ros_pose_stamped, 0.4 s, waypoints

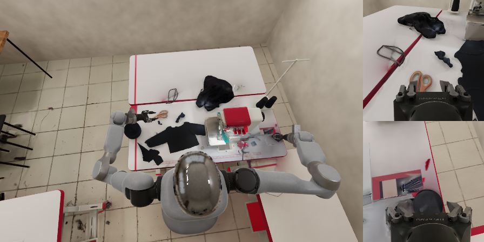R 310 -722 6, 35 -6 -94, -17 -99 -1, 86. L 544 205 80, 28 -77 -57, -94 -34 0, 51. Camera -26 36 1285, 39 -2 -92, -9 -100 -2
right_pose: {position: {x: 0.3096, y: -0.7218, z: 0.0057}, orientation: {x: 0.980, y: -0.085, z: 0.179, w: 0.013}}
right_gripper: {position: 0.0864}
left_pose: {position: {x: 0.5441, y: 0.2054, z: 0.0802}, orientation: {x: 0.724, y: -0.509, z: 0.381, w: 0.268}}
left_gripper: {position: 0.0512}

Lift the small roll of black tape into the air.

right_pose: {position: {x: 0.3120, y: -0.7226, z: 0.0057}, orientation: {x: 0.980, y: -0.085, z: 0.181, w: 0.012}}
right_gripper: {position: 0.0850}
left_pose: {position: {x: 0.5440, y: 0.2056, z: 0.0802}, orientation: {x: 0.725, y: -0.508, z: 0.381, w: 0.268}}
left_gripper: {position: 0.0519}
